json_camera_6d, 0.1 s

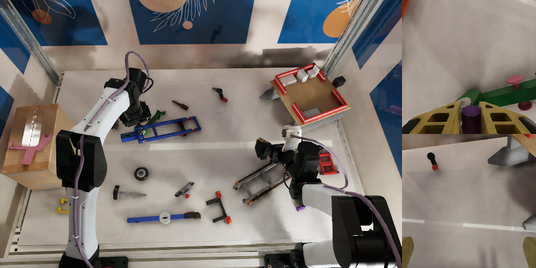R 245 19 925, -26 -58 77, 96 -7 27, 93. L -229 -45 994, -7 32 95, 93 -32 17, 13. Camera 905, 0 -48 -88
{"right": {"position": [0.245, 0.019, 0.925], "rotation": [0.099, -0.815, -0.572, 0.960, -0.074, 0.272], "gripper": 0.093}, "left": {"position": [-0.229, -0.045, 0.994], "rotation": [-0.357, -0.892, 0.276, 0.932, -0.319, 0.173], "gripper": 0.013}}

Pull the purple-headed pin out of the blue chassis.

{"right": {"position": [0.244, 0.018, 0.925], "rotation": [0.099, -0.814, -0.572, 0.960, -0.074, 0.272], "gripper": 0.093}, "left": {"position": [-0.268, -0.052, 0.973], "rotation": [-0.235, -0.940, 0.248, 0.971, -0.217, 0.100], "gripper": 0.000}}
